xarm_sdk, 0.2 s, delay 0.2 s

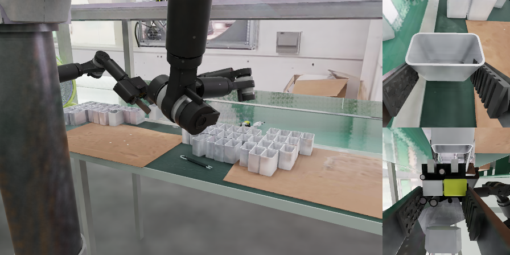R 519 -68 150, -2 96 -26, -100 -2 0, 42. L 509 4 69, 2 -77 -64, -100 -3 1, 55. Camera -427 -634 366, 85 43 -32, 45 -89 0
right.set_servo_cartesian([519.1, -68.5, 150.3, -179.1, 74.8, -88.0])
right.set_gripper_position(444)
left.set_servo_cartesian([508.8, 4.2, 69.0, 179.5, -50.3, -88.0])
left.set_gripper_position(587)

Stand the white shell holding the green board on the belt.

right.set_servo_cartesian([516.3, -39.5, 152.2, -177.5, 74.7, -85.9])
right.set_gripper_position(294)
left.set_servo_cartesian([509.5, 5.7, 78.1, 180.1, -49.9, -88.7])
left.set_gripper_position(482)
